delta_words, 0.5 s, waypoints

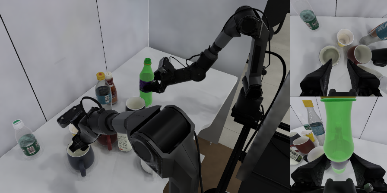R 12 619 774, -91 39 15, 16 0 99, 62. L -196 627 484, -30 86 41, 65 -14 75, 42. Camera 754, 0 67 74, 100 0 0

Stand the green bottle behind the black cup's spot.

R right 2 down 5 away 1 tipright 1 close 10 L down 5 away 3 cw 1
